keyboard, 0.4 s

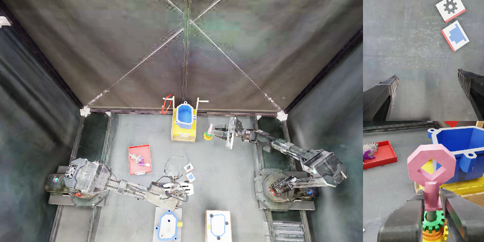R 160 942 406, -95 22 23, 22 -5 97, 14. L -7 1013 164, 7 89 44, 99 -11 7, 60. Camera 1135, 1 90 44, 100 -1 0

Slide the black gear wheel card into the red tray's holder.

R> d13 f8 w69 k1 e2 x14 L> d39 f43 w81 k21 q18 l1 x2
